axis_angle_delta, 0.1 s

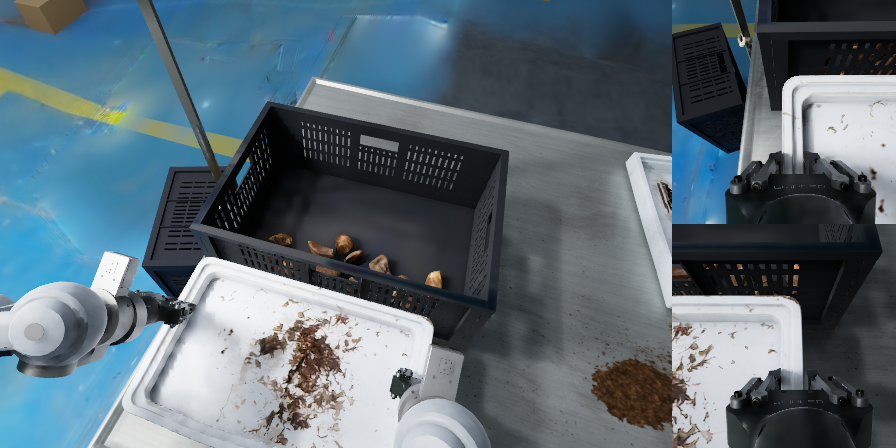R 386 -215 155, 47 1 -88, 3 -100 0, 27. L 378 230 152, 47 1 -88, 2 -100 0, 27. Camera 184 -133 869, 53 17 -83, 31 -95 0

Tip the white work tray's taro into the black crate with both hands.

right position: -0.2 0.0 -2.5; rotation: -0.05 0.98 -0.21 0.6; gripper: 0.0
left position: -0.3 0.0 -2.4; rotation: 0.15 0.97 -0.16 0.6; gripper: 0.0
